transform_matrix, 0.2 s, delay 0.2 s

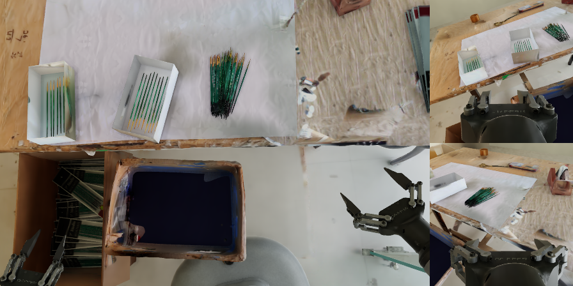R 296 -334 162, 77 23 -60, 28 -96 -1, 102. L 330 316 168, 79 -23 -57, -43 -87 -23, 50. Camera 300 -71 858, 20 2 -98, -23 -97 -6
right matrix: 0.575 0.275 0.771 0.296 0.156 -0.961 0.227 -0.334 0.804 -0.011 -0.595 0.162; gripper: 0.102
left matrix: 0.445 -0.428 0.787 0.330 -0.430 -0.873 -0.232 0.316 0.786 -0.235 -0.572 0.168; gripper: 0.050

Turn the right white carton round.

left matrix: 0.099 -0.636 0.765 0.377 -0.851 -0.452 -0.266 0.260 0.515 -0.625 -0.586 0.165; gripper: 0.032
